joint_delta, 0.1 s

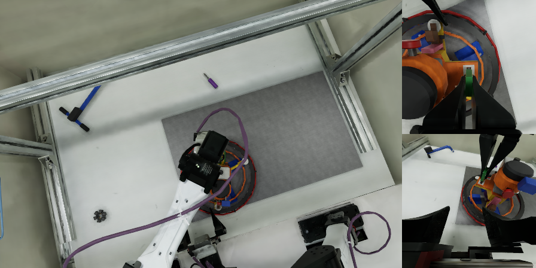R joints 92 124 80 -34 81 71, 148 106 83, 99 7 -14, 8 -99 11, 85. L joints -43 111 97 -73 -1 -23, 245 66 128, 6 -2 -100, 33 94 0, 8. Camera 233 70 956, 18 -5 -98, -28 -96 0

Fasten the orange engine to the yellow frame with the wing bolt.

R500500500500500500501 L512530546451526515492
